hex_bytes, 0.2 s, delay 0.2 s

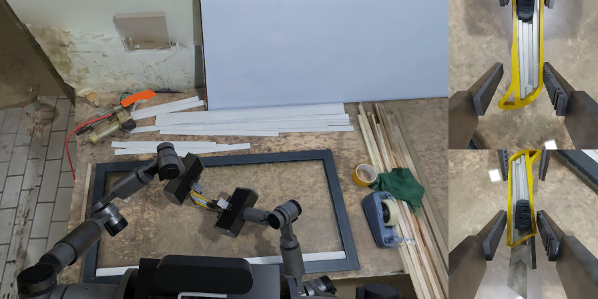R -38 1132 354, -61 71 35, 49 -1 87, 30. L -96 1134 389, 23 97 -13, -46 -1 -89, 38. Camera 1221, 0 89 46, 100 0 0

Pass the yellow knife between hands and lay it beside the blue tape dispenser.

800800800800800800FFF8148027B980080080064D
